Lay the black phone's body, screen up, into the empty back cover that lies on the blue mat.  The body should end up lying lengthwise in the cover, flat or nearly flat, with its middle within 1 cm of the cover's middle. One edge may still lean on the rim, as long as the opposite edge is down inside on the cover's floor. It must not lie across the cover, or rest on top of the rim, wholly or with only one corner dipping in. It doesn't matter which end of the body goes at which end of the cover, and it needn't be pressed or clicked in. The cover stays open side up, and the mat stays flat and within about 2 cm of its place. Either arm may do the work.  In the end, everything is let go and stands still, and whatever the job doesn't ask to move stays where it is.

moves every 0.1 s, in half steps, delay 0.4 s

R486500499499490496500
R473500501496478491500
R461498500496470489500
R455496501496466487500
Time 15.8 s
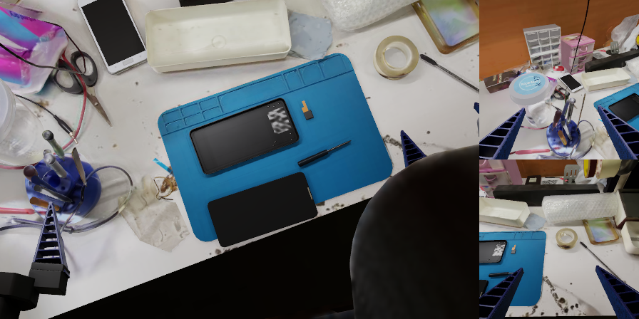C579 R563688300469554578593502536104e607630187 L435661271507528596600500493104e441600152

R452498497495464485500
R450496496495464485500
R450498494495466485500
R450498494497466485500
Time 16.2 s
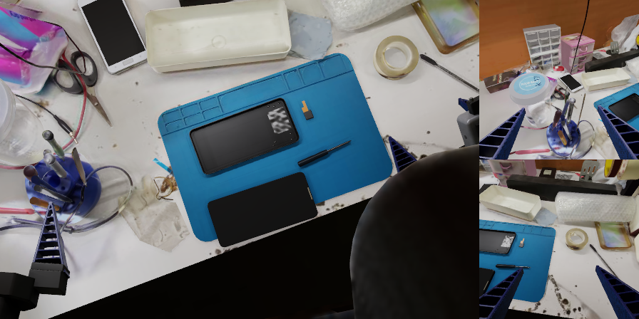C579 R556689299459560569584496554104e615632196 L435661271507528596600500493104e441600152

R449498492497464485500
R449498490495464485500
R447498488495466483500
R448500486497466483500
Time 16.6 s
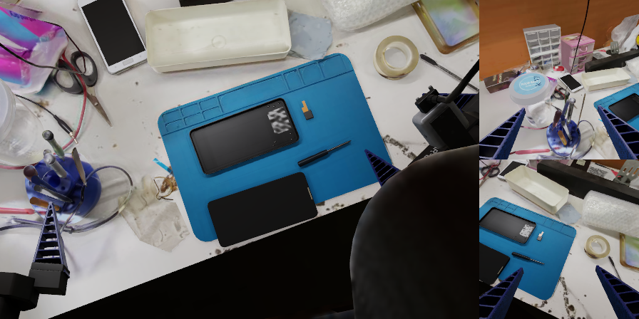C579 R546689298451568554567490573104e621638212 L435661271507528596600500493104e441600152

R447502479495464483500
R449504480495466483500
R447504477495466483500
R448506473496466481500
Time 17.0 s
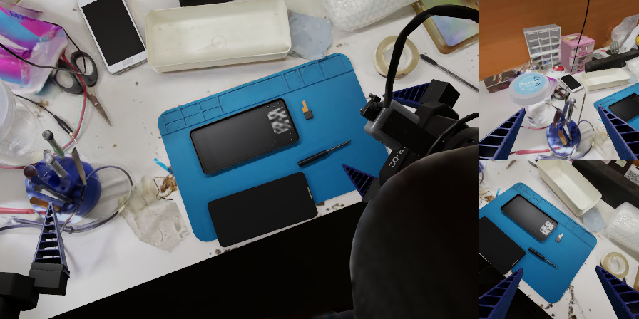C579 R535689294448577538545486588104e620644230 L435661271507528596600500493104e441600152

R449506471496468481500
R449508468494468480500
R450512466494468478500
R450516464494468478500e431490582
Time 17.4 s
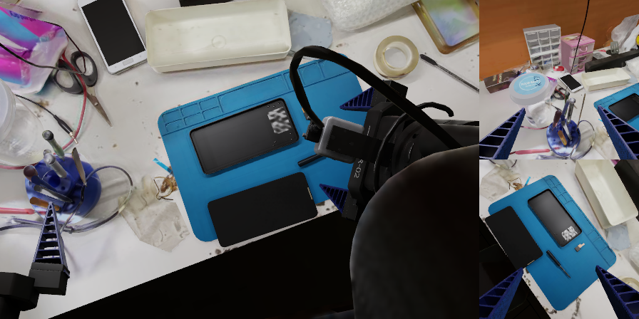C579 R525691289452585522519485597104e610649247 L435661271507528596600500493104e441600152

R454518462494470480500e438482577
R467518471496476481500
R472516474495480485500
R480518480496484489500e467480542
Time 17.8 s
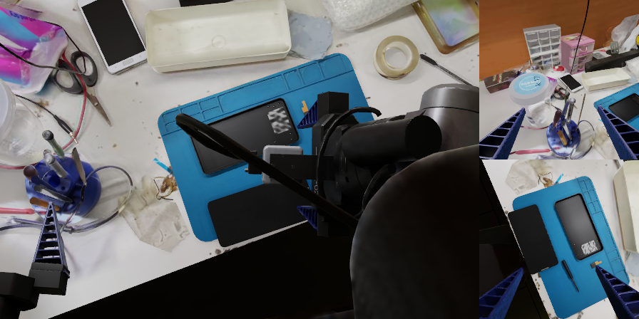C579 R514693281462592507494490599104e596651260 L435661271507528596600500493104e441600152

R487518485496490491500e479474545
R493514493498492491500
R491512492499492494500
R494510491499492494500e486478530
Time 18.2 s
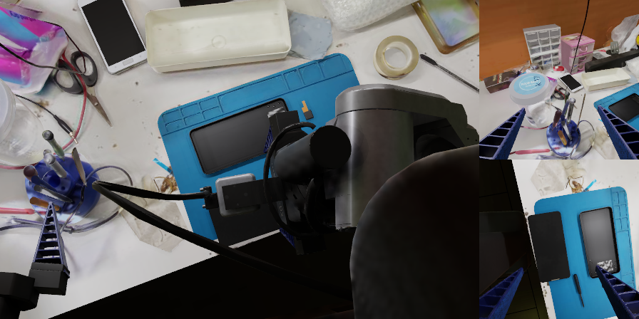C579 R508697275471596498479495598104e585648270 L435661271507528596600500493104e441600152

R496508491499494494500e488472538
R496508499501496496500
R495508495499496496500
R493508493497496495500e485476526
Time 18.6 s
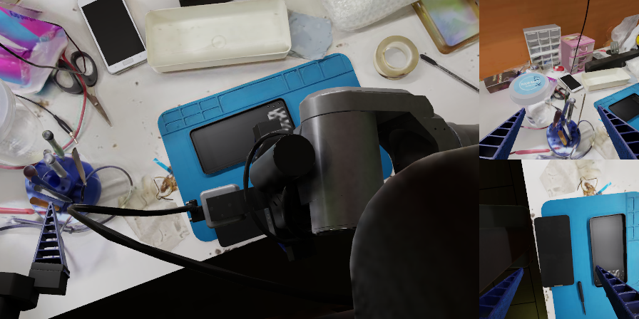C579 R506699273477597495473499596104e581645276 L435661271507528596600500493104e441600152

R497504495e491470533
R503502505
hold
hold
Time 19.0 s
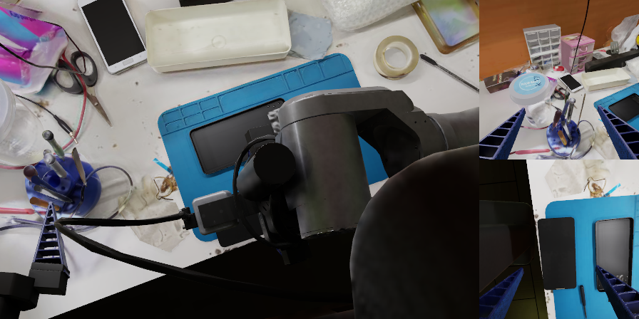C579 R505700271479598493470501596104e579641281 L435661271507528596600500493104e441600152

hold
R504522503500498500486
R505540503500498500486
R512542502500498498492
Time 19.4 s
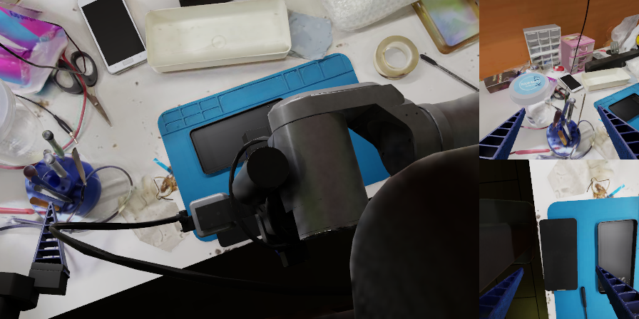C579 R505701272480598493470500595104e579639283 L435661271507528596600500493104e441600152

R508534502e507496504
R504520501e504492509
R504514503
R502516500
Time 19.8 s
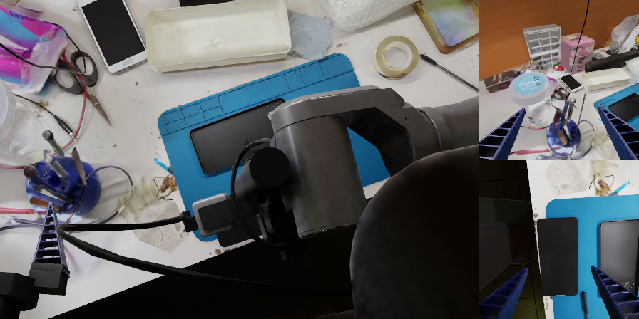C579 R506706272480598493469500595090e580639283 L435661271507528596600500493104e441600152

R502518500
R502516500
R500514500
R500508498
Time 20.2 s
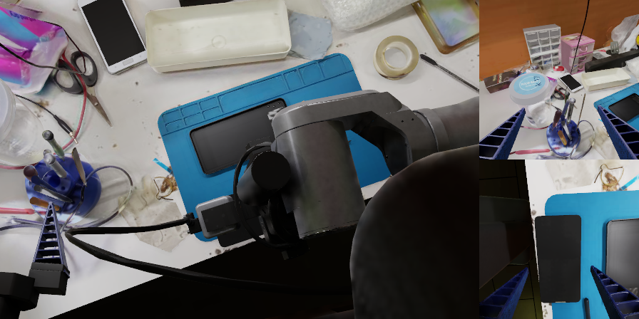C579 R506710272480598493468500595090e581639283 L435661271507528596600500493104e441600152

R500508498
R500510500
R500510500
R498506498500500500461
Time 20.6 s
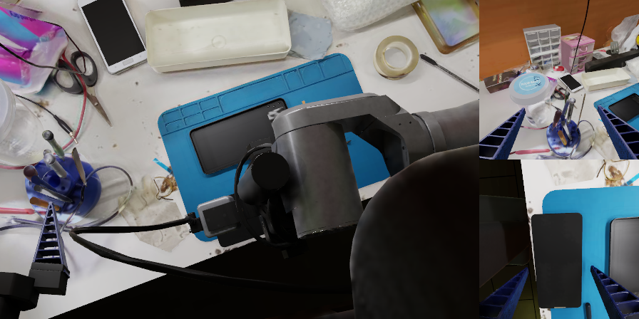C579 R507713272480598493469500595090e581639283 L435661271507528596600500493104e441600152

R498502498500500500461
R500502498500500500476
R500502500500500500483
R500500500500500500483
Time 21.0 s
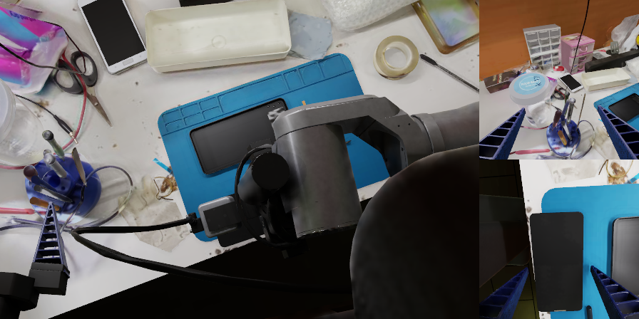C579 R507714273480598494469500595075e581640282 L435661271507528596600500493104e441600152

R500500500500500500483
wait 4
R500480502
R501460506
R500448539500496502490
R506450564
R508470581
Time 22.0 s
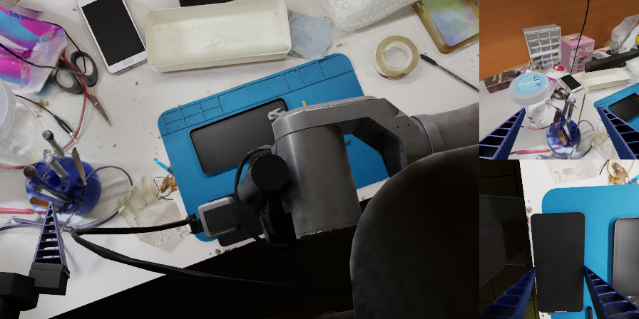C579 R507713272481598493469501595068e581639283 L435661271507528596600500493104e441600152

R508492571502498500490
R507500558
R502498533
R503502527
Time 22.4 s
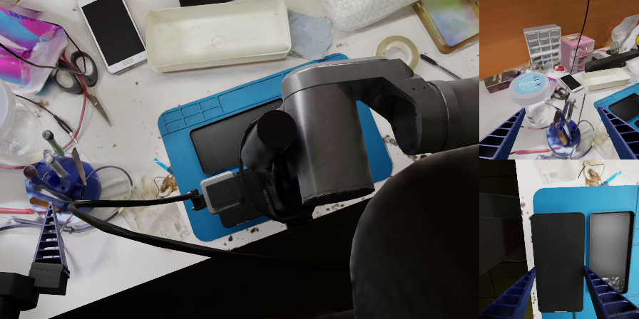C579 R508704283480598492466501594068e583634287 L435661271507528596600500493104e441600152

R502506529
R504506531
R501504525
R500504518
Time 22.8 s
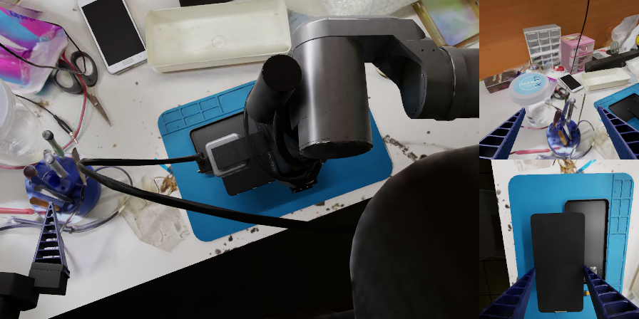C579 R509705291480598492465500594068e584632289 L435661271507528596600500493104e441600152

R501502516500498500490
R501502515
R499502514
R500502512
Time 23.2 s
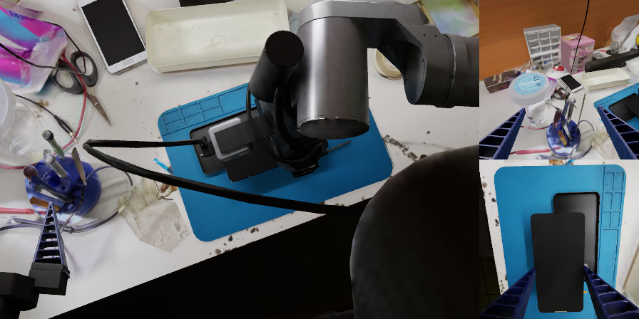C579 R510706296481598493466500594068e584631290 L435661271507528596600500493104e441600152

R499500514
R498498510
R499498506
hold
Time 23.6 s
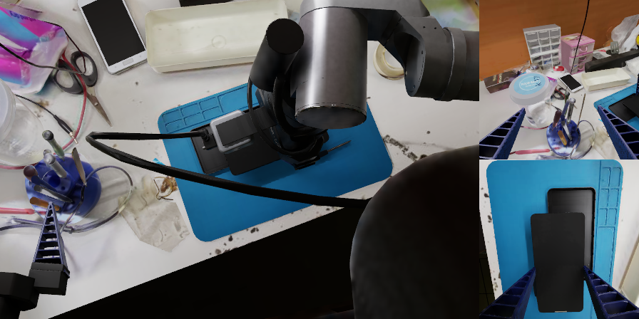C579 R510707298481598492465501594068e584631290 L435661271507528596600500493104e441600152

hold
hold
R479504502
R465510501
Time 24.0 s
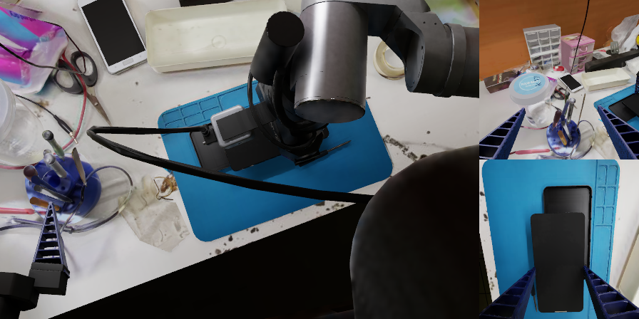C579 R510707299481598492465500594068e582630290 L435661271507528596600500493104e441600152

R464512499
R473510501
R482506500
R486508499
R488510500
R488508500
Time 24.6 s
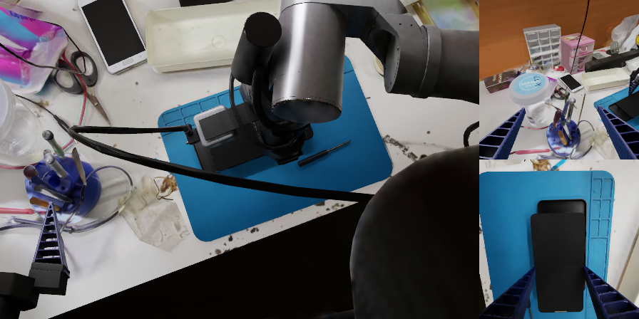C579 R504709299480598492465501594068e578631290 L435661271507528596600500493104e441600152

R490506500
R494504499
R496506499
R498510500
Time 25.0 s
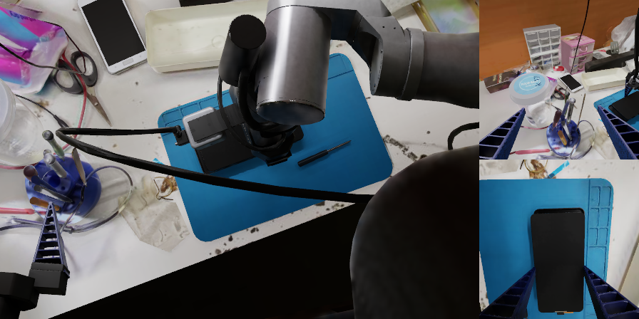C579 R501711299480598492465501594068e575631290 L435661271507528596600500493104e441600152

R498510498
R500508498
R500506498
hold
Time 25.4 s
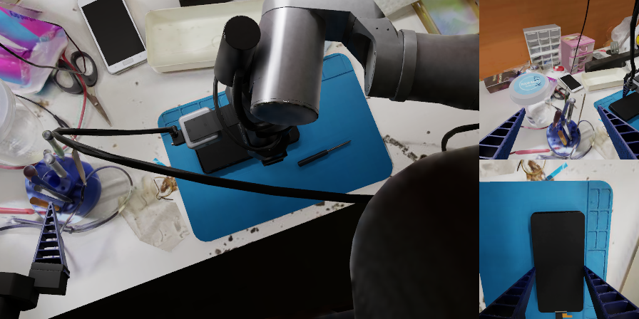C579 R500712300480598492465500594068e573632289 L435661271507528596600500493104e441600152

hold
hold
hold
R498500498500500500518
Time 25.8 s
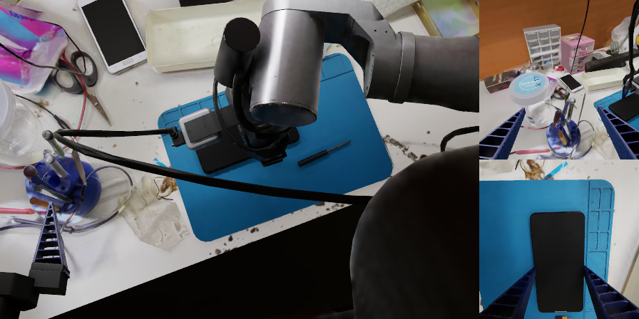C579 R500713300480598492465500594068e573632289 L435661271507528596600500493104e441600152

R498500498500500500518
R500500498500500500513
hold
hold
hold
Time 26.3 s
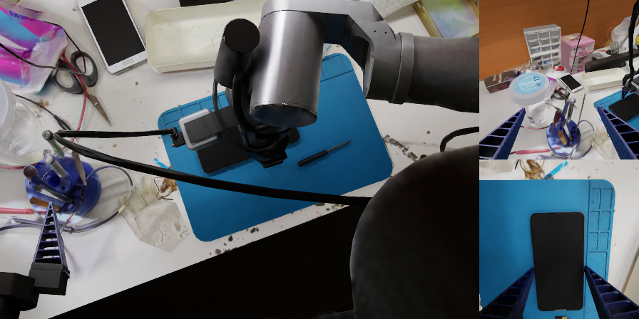C579 R500713300480598492465500594083e573632289 L435661271507528596600500493104e441600152

hold
R502480500
R502460500
R495430503500500500519
R495410503500500500519
R495440505502500502510
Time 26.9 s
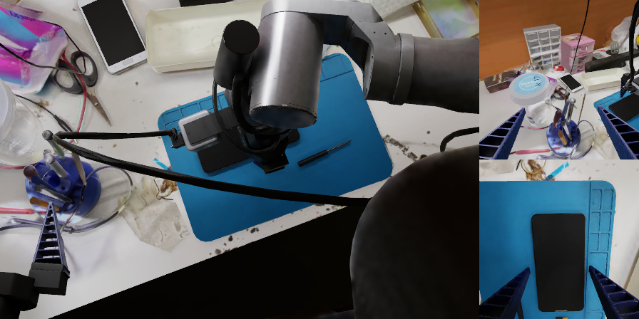C579 R501712299481598492465501594085e573631290 L435661271507528596600500493104e441600152

R497482504
hold
hold
hold
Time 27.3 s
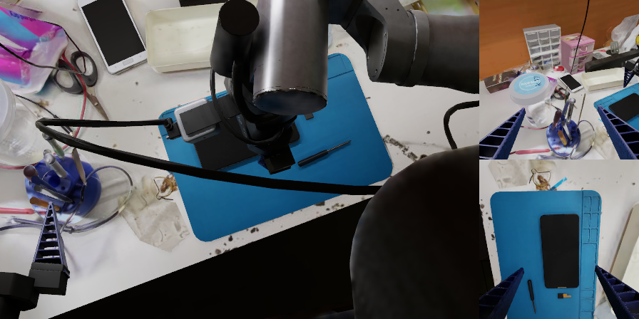C579 R500699299481598492465501594103e574628292 L435661271507528596600500493104e441600152

hold
hold
hold
hold
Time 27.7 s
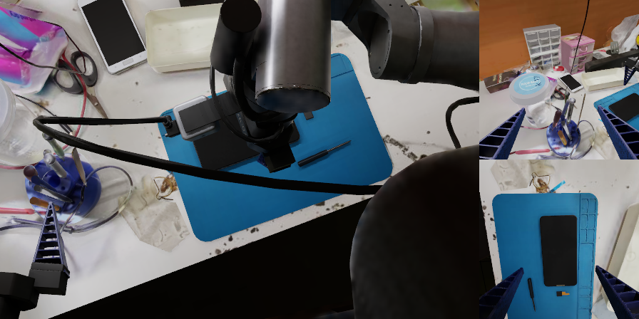C579 R500698299480598493465500594103e574627293 L435661271507528596600500493104e441600152

hold
hold
hold
hold
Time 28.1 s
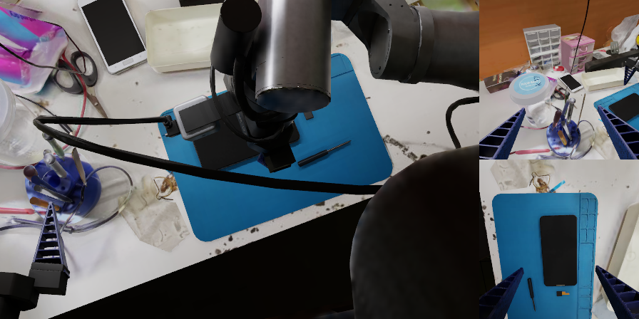C579 R500698299480598493465500594103e574627293 L435661271507528596600500493104e441600152

hold
hold
hold
hold
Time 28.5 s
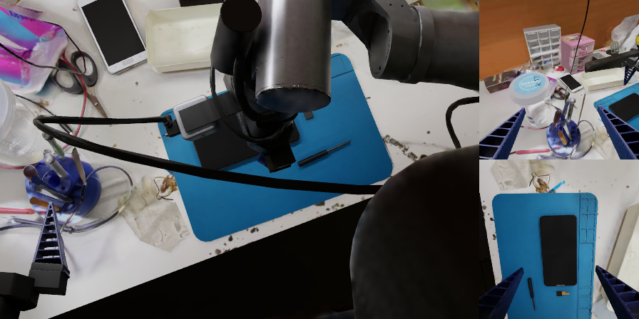C579 R500698300480598493465500594103e574627293 L435661271507528596600500493104e441600152

done
